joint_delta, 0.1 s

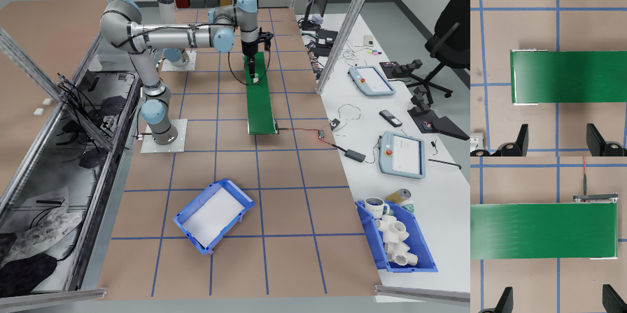R joints 93 -90 92 -99 -91 2, 517 -220 334, 12 0 -99, 0 -100 0, 89. L joints -87 -97 -77 -94 90 2, 557 262 364, 0 0 -100, 0 -100 0, 61. Camera 426 -1114 1013, 0 51 -86, 100 -1 -1

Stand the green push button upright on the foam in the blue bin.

L498500498503500498499
